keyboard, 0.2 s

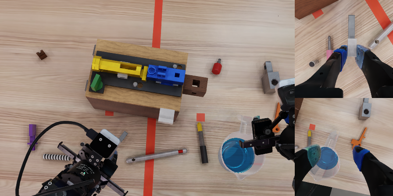R 229 638 120, -5 87 49, 99 -4 16, 48. L -80 773 71, 35 80 49, 81 1 -59, 12. Camera 819, 0 97 24, 100 0 0

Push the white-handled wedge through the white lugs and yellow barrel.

R> a10 f1 w8 k1 q2 j2 L> r7 w10 i1 q3 x12
